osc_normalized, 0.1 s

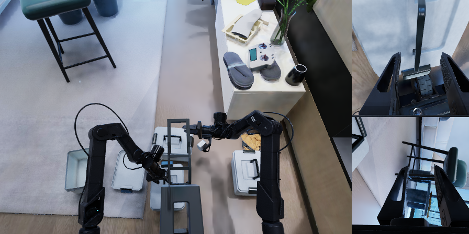R 399 -45 334, 21 96 -17, 4 16 99, 31. L 181 84 201, -18 -29 -94, 1 -96 29, 42. Camera -119 7 1291, 53 0 -85, -3 -100 -2

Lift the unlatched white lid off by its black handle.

[0.000, 0.000, 0.000, 0.000, 0.000, 0.000, 0.33, -0.007, -0.011, -0.030, 0.000, 0.000, 0.000, 0.07]
